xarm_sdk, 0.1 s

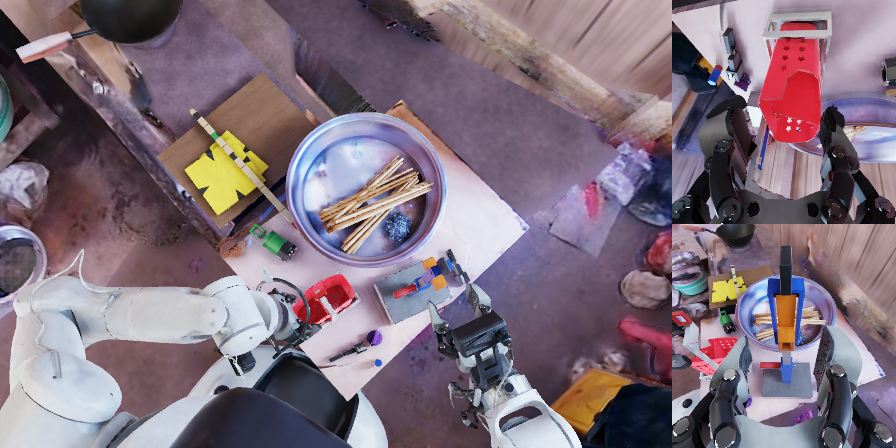R 397 -113 324, 56 79 -26, 82 -58 0, 62. L 253 89 138, 21 -27 -94, 47 87 -14, 64. Camera 236 -1 1176, 19 12 -97, 51 -86 0
right.set_servo_cartesian([397.2, -113.1, 324.2, 179.1, -74.8, 55.5])
right.set_gripper_position(438)
left.set_servo_cartesian([253.4, 88.9, 138.1, -171.4, 18.2, 154.3])
left.set_gripper_position(454)

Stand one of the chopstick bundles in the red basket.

right.set_servo_cartesian([397.1, -113.0, 324.2, 179.3, -74.7, 55.2])
right.set_gripper_position(442)
left.set_servo_cartesian([274.6, 104.2, 148.3, -174.0, 19.6, 145.0])
left.set_gripper_position(297)
